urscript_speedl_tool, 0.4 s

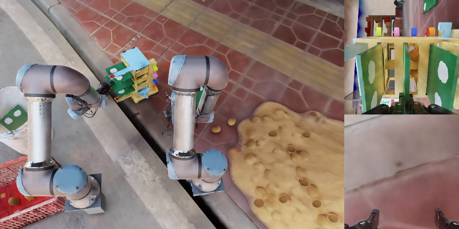R 130 1363 785, 10 99 5, -36 -1 93, 86. L -308 1252 987, 64 -2 76, 2 100 1, 7. Camera 1546, 5 85 52, 100 -6 0

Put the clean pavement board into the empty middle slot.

speedl(in_tool([0.000, 0.000, 0.000, 0.00, 0.00, 0.00]), a=5) # right
rq_move(4) # right
speedl(in_tool([0.002, 0.001, 0.009, 0.00, 0.00, 0.00]), a=5) # left
rq_move(255) # left
